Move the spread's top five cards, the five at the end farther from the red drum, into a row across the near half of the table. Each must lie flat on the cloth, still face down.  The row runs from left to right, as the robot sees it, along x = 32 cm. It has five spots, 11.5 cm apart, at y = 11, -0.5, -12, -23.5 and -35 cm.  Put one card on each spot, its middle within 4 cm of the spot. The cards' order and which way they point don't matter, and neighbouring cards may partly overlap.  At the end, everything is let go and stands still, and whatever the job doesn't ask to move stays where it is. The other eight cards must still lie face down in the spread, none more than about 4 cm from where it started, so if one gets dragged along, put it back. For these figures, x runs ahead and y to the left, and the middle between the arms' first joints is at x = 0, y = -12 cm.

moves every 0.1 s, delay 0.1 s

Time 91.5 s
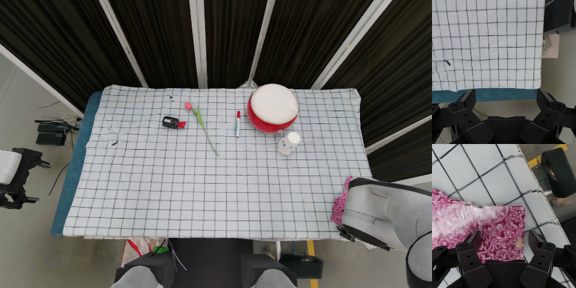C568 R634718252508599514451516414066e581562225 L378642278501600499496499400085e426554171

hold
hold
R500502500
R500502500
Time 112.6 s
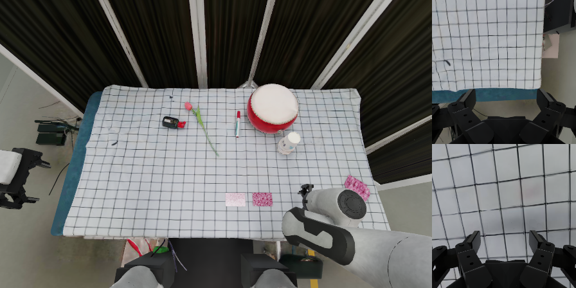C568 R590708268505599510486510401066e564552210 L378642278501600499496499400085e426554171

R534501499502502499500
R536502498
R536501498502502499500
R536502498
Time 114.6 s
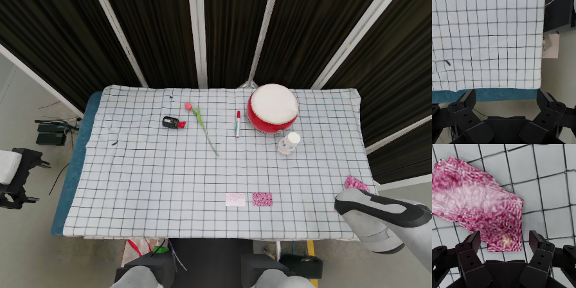C568 R639712265510598516478517404066e587560215 L378642278501600499496499400085e426554171

R504501500
hold
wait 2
R500504501
R501507501
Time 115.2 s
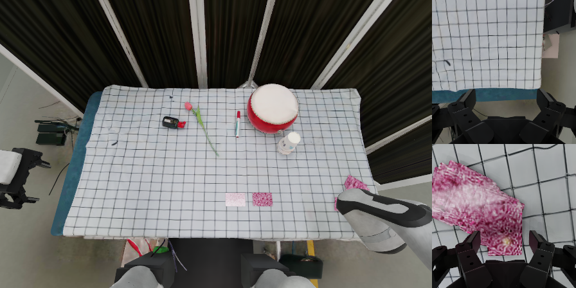C568 R640712265509598515479517404066e588561215 L378642278501600499496499400085e426554171

R501508502499500499500
R502505502
R501504502
R501506501
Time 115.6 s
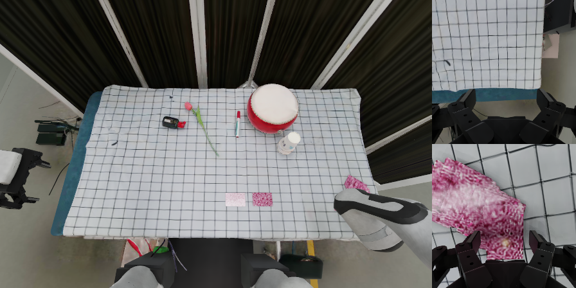C568 R640715266510598514479516404066e590562217 L378642278501600499496499400085e426554171

R502506500
R501503501
hold
hold
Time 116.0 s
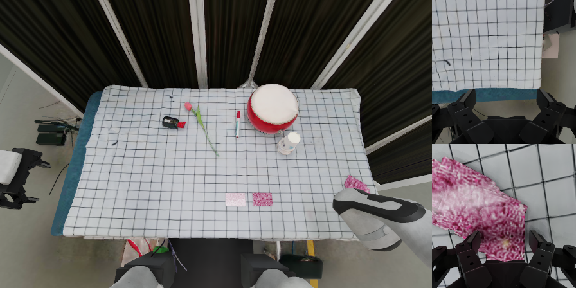C568 R641717266510598515479516404066e591563218 L378642278501600499496499400085e426554171

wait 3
R500500501500499500494
R501500503500499500494
R501500503500500500480
R500501503500500500484
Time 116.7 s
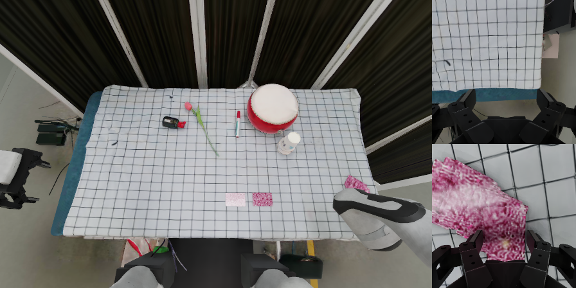C568 R641716266510598515480517404059e591563218 L378642278501600499496499400085e426554171

R499499501499500500487
R499497500499500500492
R498487500500500500492
R497479501500500500492
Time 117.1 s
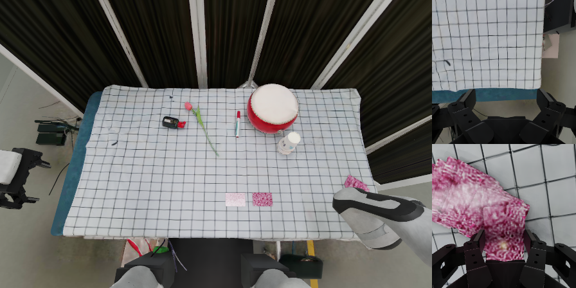C568 R641715267511598514480516403052e589562218 L378642278501600499496499400085e426554171

R481482499500494500490
R469492499500489501490
R466499497500489500490
R486499498501494500490
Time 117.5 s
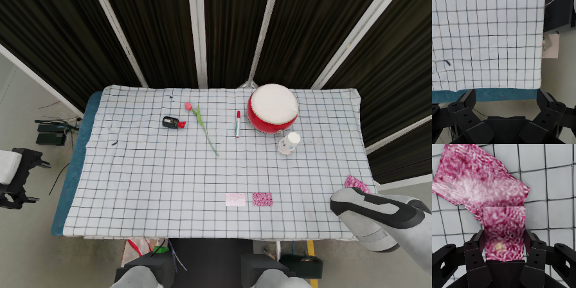C568 R632710267509599515490516402052e583558214 L378642278501600499496499400085e426554171

R489497501501495500490
R487498501500494500490
R483499500500495500490
R486498501500496500490
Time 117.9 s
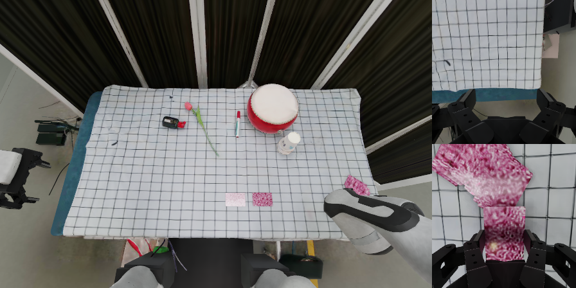C568 R626709267507598516498516401052e581557212 L378642278501600499496499400085e426554171

R491499501500496500490
R493499500500497500490
R493498501500497500490
R493499500
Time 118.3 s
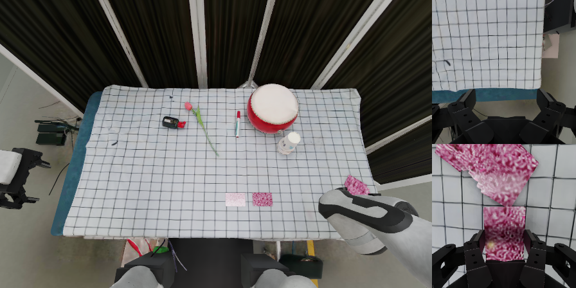C568 R622708267507598516504516401052e578556212 L378642278501600499496499400085e426554171

R493499500500498500490
R493500500500498500490
R497499500
hold
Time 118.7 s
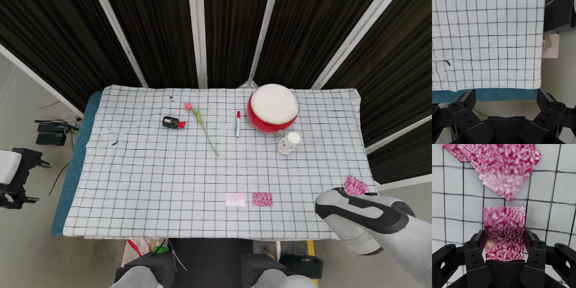C568 R619708267506599516506516401052e577555211 L378642278501600499496499400085e426554171

hold
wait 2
R485500501
R470500502499500501490
R460499502
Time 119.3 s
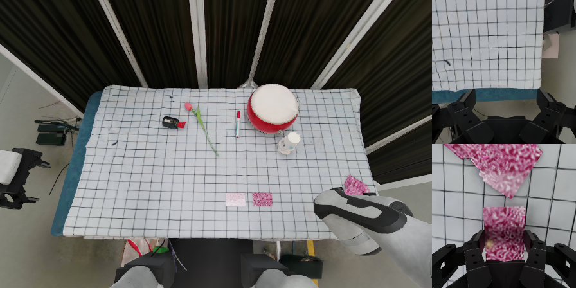C568 R616708267506599516507515401052e576555211 L378642278501600499496499400085e426554171

R463498502499501500490
R466500501499501500490
R465501501498501501490
R465500502
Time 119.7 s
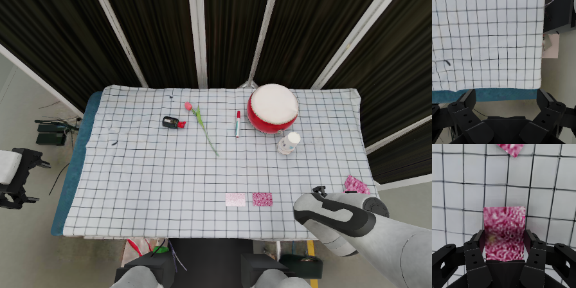C568 R600708268505599514506514401052e568553212 L378642278501600499496499400085e426554171

R465499501498501500490
R464499501
R464500501498501500490
R465500501
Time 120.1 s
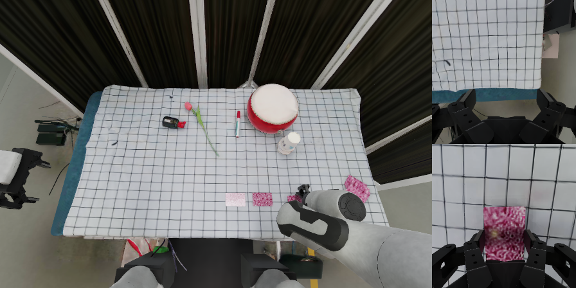C568 R586708269504599512505512401052e562552211 L378642278501600499496499400085e426554171

R465500501498501501490
R464500501
R463500502498501501490
R464500501
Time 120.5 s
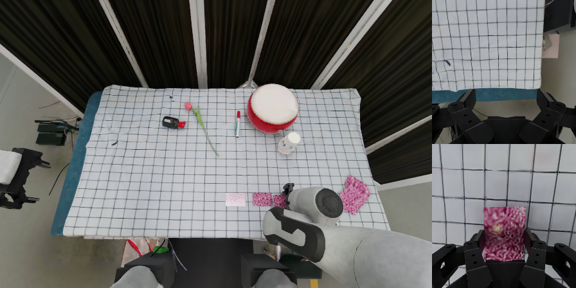C568 R571708270503599510504510401052e557552210 L378642278501600499496499400085e426554171

R465500501498501500490
R465500502498502500490
R465500501
R466500502498501501490
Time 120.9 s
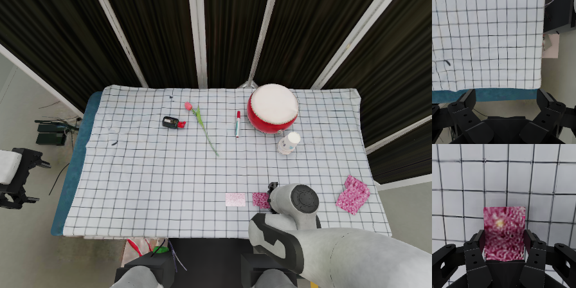C568 R556708271503600507502507400052e552552209 L378642278501600499496499400085e426554171

R464501501
R463501502498501501490
R464501502
R465502502497501501490
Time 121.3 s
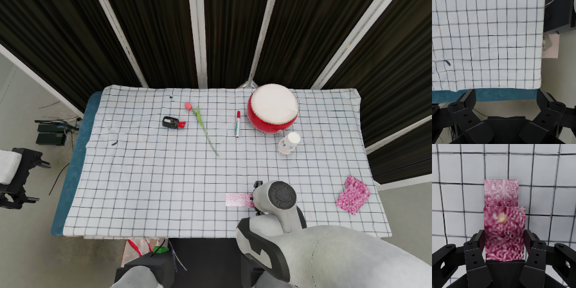C568 R541709271502600506501506400052e550552210 L378642278501600499496499400085e426554171

R463502502
R463502503
R464502502498501500490
R466502501
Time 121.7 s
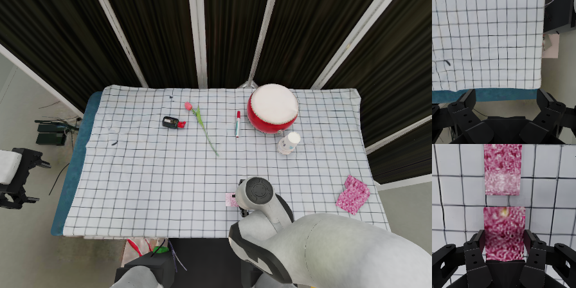C568 R526709272501600503500503400052e552553215 L378642278501600499496499400085e426554171

R465502503498501501490
R465503503
R465504501498501500490
R468505502
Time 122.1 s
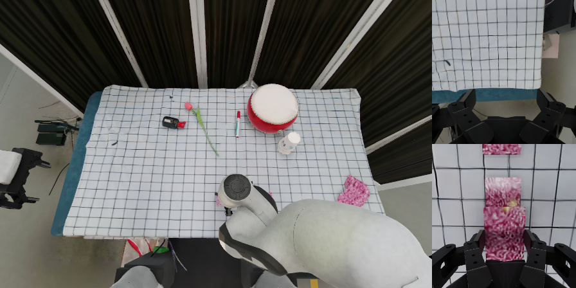C568 R511710273500600501499501400052e553556222 L378642278501600499496499400085e426554171

R472505503
R480506502
R485507501
R488507502
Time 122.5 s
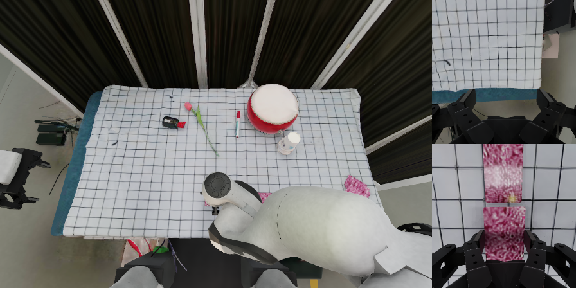C568 R501712273500600500499500400052e551559228 L378642278501600499496499400085e426554171

R489507501
R494505501
R497505501
R497506501
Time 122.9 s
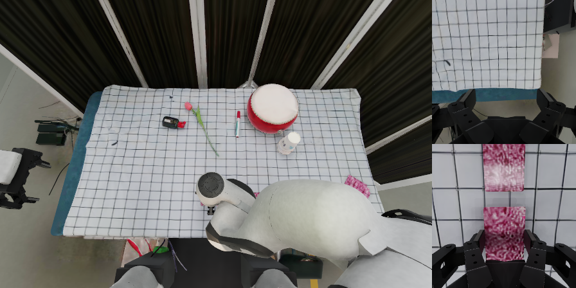C568 R497714274500600500499500400052e550561232 L378642278501600499496499400085e426554171

R495508501
R495507501
R497506501
R498506500
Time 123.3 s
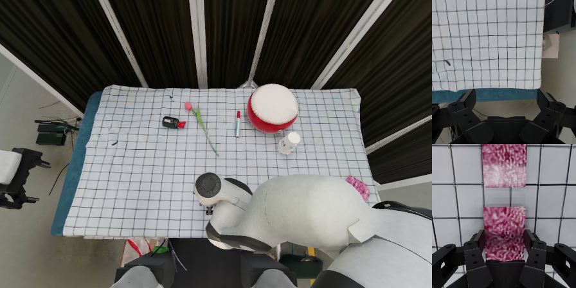C568 R495716274500600500499500400052e549562235 L378642278501600499496499400085e426554171

R499505500500500500514
R500503501500500500514
R500500501500500500514
R500500501500500500506
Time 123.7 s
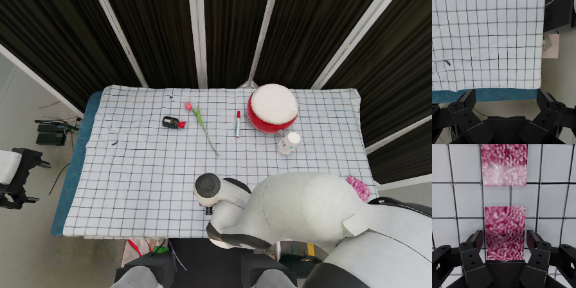C568 R495717274500600500498500400063e549563236 L378642278501600499496499400085e426554171

hold
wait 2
R501494500
R503487500
R515481499
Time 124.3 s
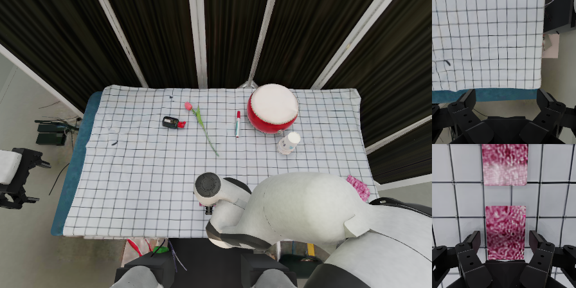C568 R495716274500600500498500400066e549562234 L378642278501600499496499400085e426554171

R526480497
R535487496501501500500
R535493497501503501500
R533496497501503501500
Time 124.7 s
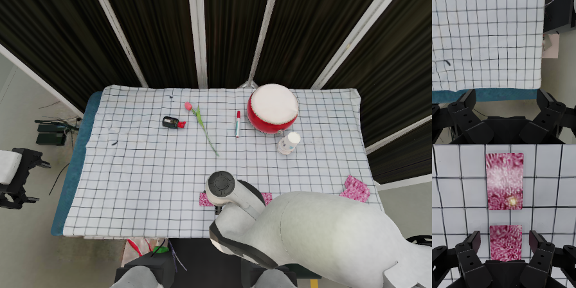C568 R506710274501600500497501400066e551556223 L378642278501600499496499400085e426554171

R534496498501503500500
R535496499502504499500
R535498497502504500500
R535499497502504500500
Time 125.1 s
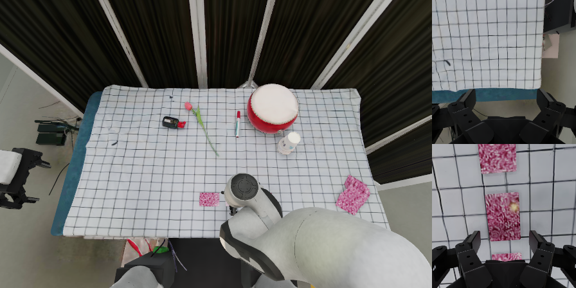C568 R521708273501600502491502400066e551554216 L378642278501600499496499400085e426554171

R536499498502504500500
R534499498502504499500
R535499499502504500500
R536499499502503500500
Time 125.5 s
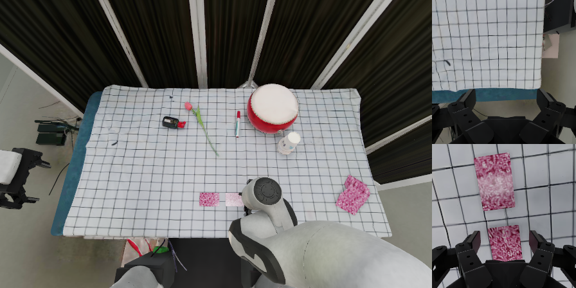C568 R535708272502600504485504401066e550552211 L378642278501600499496499400085e426554171

R536499499502503500500
R535499498502504499500
R535500498502504499500
R536500499502504500500
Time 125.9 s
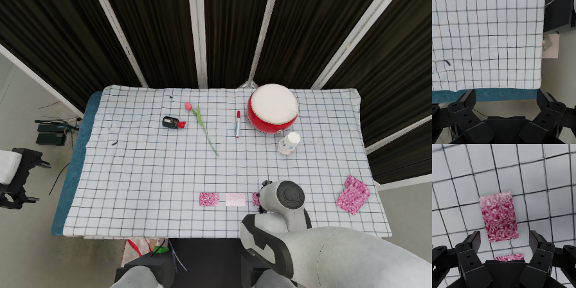C568 R550708271502600506479507402066e551552209 L378642278501600499496499400085e426554171

R536500499502504500500
R536500499501504500500
R534500498501504499500
R535500499502503499500
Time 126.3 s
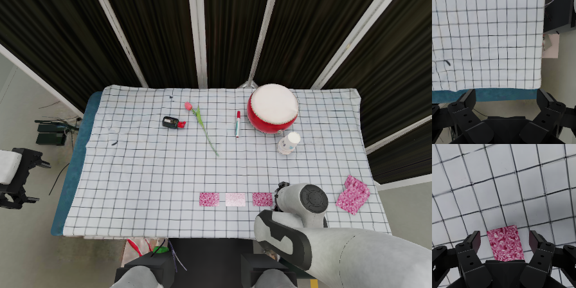C568 R565708270503600508473508404066e555552209 L378642278501600499496499400085e426554171

R535500499502503500500
R535501499502504500500
R535501500501504500500
R535501500502504500500
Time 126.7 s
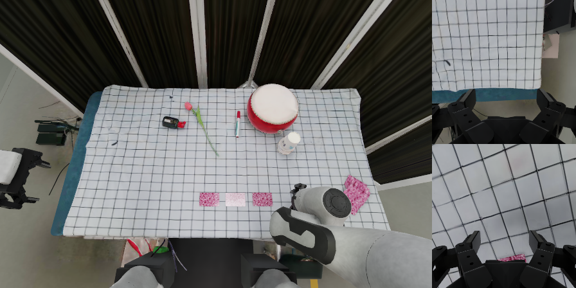C568 R580708270505599510467511406066e560552210 L378642278501600499496499400085e426554171

R535501499501504500500
R535500500502503499500
R535500500501503499500
R536501498502504500500
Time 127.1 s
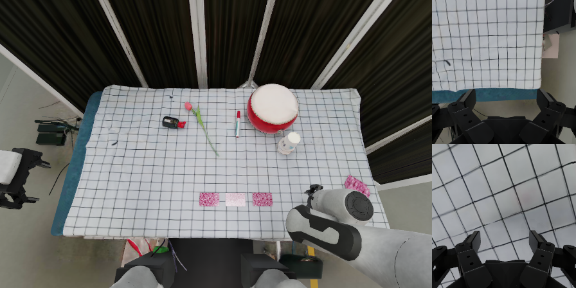C568 R595708269506599512462513408066e567553210 L378642278501600499496499400085e426554171

R535502499502504500500
R535502500502504500500
R534502500501504500500
R535502500501504500500
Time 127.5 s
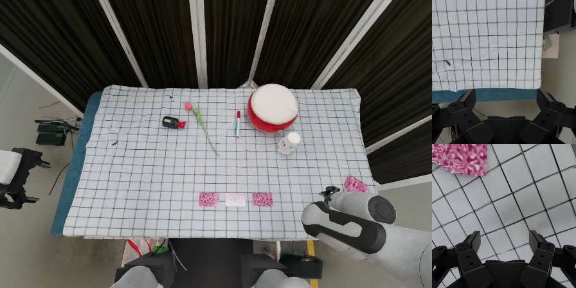C568 R610708268507599513456515411066e574554211 L378642278501600499496499400085e426554171

R536503499501504500500
R535503499501503499500
R535504499501502500500
R533504499501502500500
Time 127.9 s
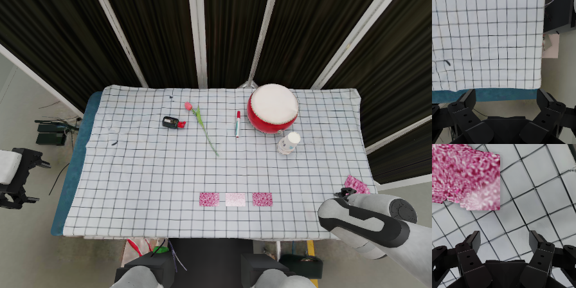C568 R625709267509599515451517414066e581557212 L378642278501600499496499400085e426554171

R529505500
R521504500
R515503501
R514503500
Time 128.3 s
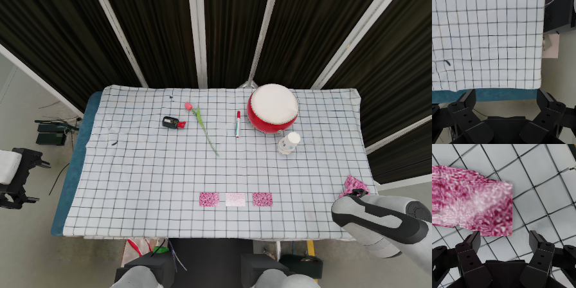C568 R635711267509598515450518415066e588559212 L378642278501600499496499400085e426554171

R513504500
R510504500
R508502500
R507501499
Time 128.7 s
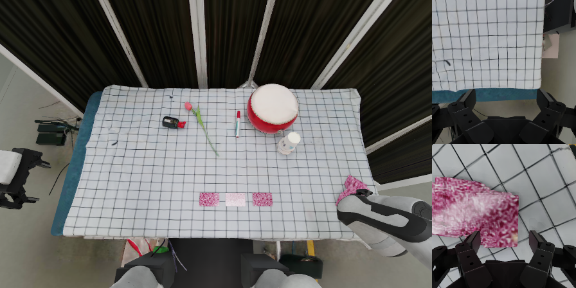C568 R640712267509598515450518415066e591561212 L378642278501600499496499400085e426554171

R508502499
R508503500
R507502500
R504501500
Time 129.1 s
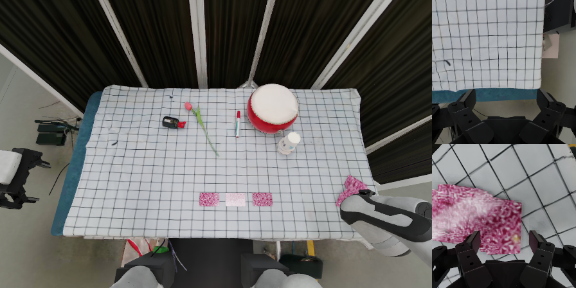C568 R643713267509598515450518415066e592562212 L378642278501600499496499400085e426554171

hold
hold
hold
R500503501
R500506502501500499500
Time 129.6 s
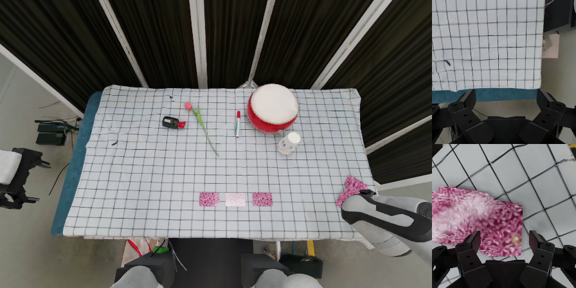C568 R643713266509598515450517415066e593562212 L378642278501600499496499400085e426554171

R501508502
R501506501
R501505501
R502504502501500499500
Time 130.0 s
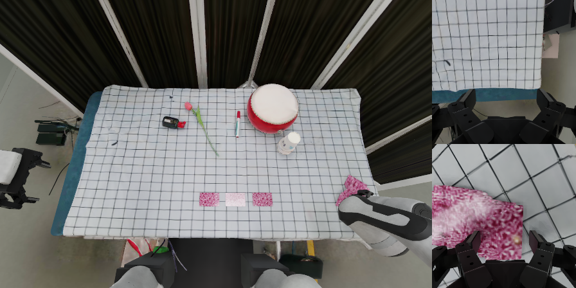C568 R643716267509598516450518415066e595564213 L378642278501600499496499400085e426554171

R501505502
R501503500
hold
hold
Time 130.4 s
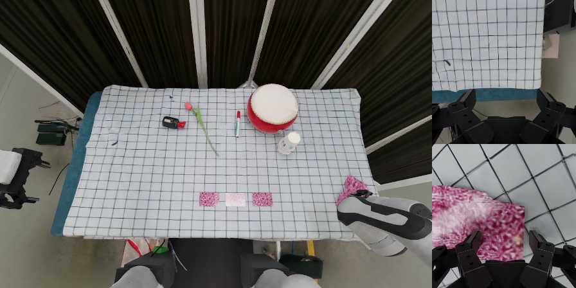C568 R644717267510598517450519415066e596565214 L378642278501600499496499400085e426554171

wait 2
R501499502500500500494
R502500503500500500494
R502500503500500500480
R500501501500500500484
R500499500500500500487
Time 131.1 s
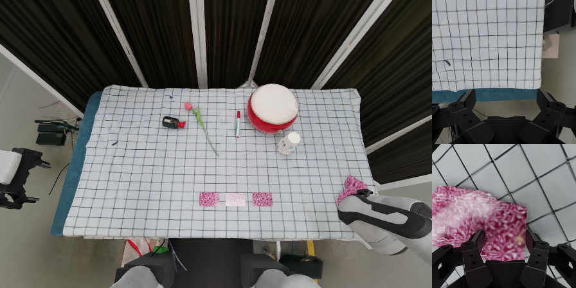C568 R645716268510598517451520415055e596565214 L378642278501600499496499400085e426554171

R499497499500500501492
R497487499500500501492
R496479500500500500492
R481481499500494500490
